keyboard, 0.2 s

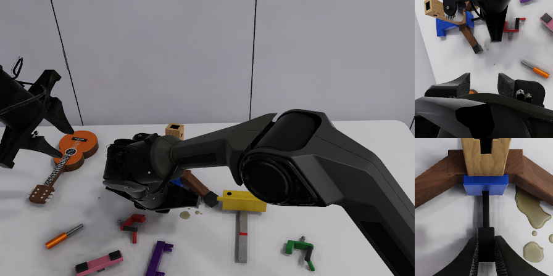R -84 598 558, 14 86 49, 97 -1 -26, 14. L -240 444 549, 38 88 29, -28 41 -87, 37. Camera 618, 0 62 78, 100 0 0

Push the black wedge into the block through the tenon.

R> d1 w4 x14
